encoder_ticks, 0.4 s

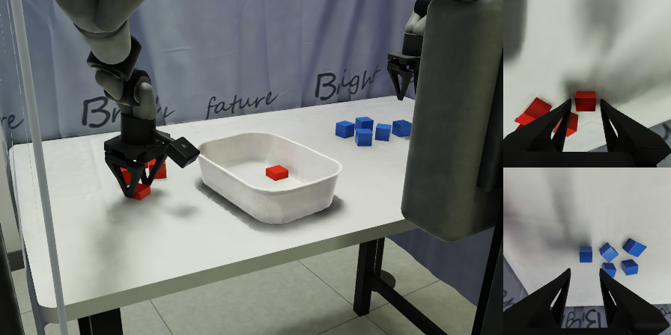R joints -39 68 -40 -94 -54 -66 -50, 394 -332 102, 0 0 -100, 15 99 0, 47. L joints -38 66 -55 -97 -49 -27 -54, 407 310 19, 10 7 -99, -55 83 1, 47. Camera -378 548 390, 79 -47 -39, -51 -86 0
1603,2825,1589,977,1432,1300,1481,47,1619,2797,1421,948,1490,1743,1438,47

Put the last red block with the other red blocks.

1603,2825,1589,977,1432,1300,1481,48,1562,2857,1389,824,1635,1866,1354,48
